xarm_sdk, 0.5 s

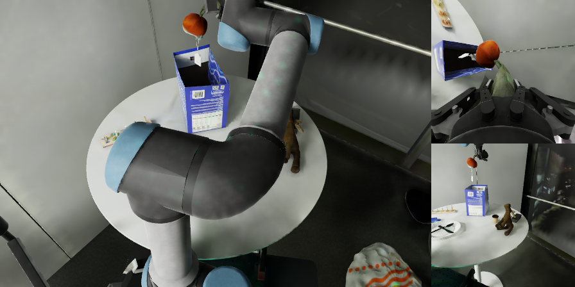R 687 138 483, 72 38 -58, 53 24 81, 50. Camera -202 -4 870, 66 11 -75, 17 -99 0
arm.set_servo_cartesian([687.4, 138.0, 482.5, 125.5, -1.4, 116.6])
arm.set_gripper_position(502)

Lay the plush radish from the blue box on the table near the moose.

arm.set_servo_cartesian([602.1, -12.4, 388.3, 141.2, -20.2, 88.3])
arm.set_gripper_position(109)
